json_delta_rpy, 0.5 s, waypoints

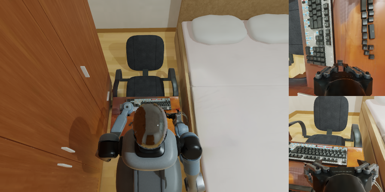R 410 -205 140, 79 13 -60, 15 -99 -2, 104. L 418 177 82, 28 8 -96, -96 3 -28, 14. Camera -166 15 1526, 46 1 -89, -1 -100 -1

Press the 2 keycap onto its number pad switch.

{"left": {"position": {"x": 94.5, "y": -15.0, "z": -8.2}, "rotation": {"roll": -0.9, "pitch": 5.2, "yaw": 1.0}, "grip": 0.10}}
